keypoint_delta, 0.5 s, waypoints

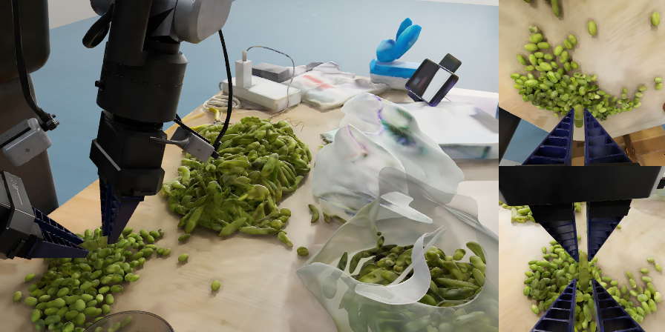R -202 363 477, 66 64 40, 51 1 -86, 23. L -168 360 498, -22 97 -14, 56 0 -83, 15. Camera 428, 0 47 88, 100 0 0

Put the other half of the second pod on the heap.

R505504503504502491495501508 L500500500497500504502500496
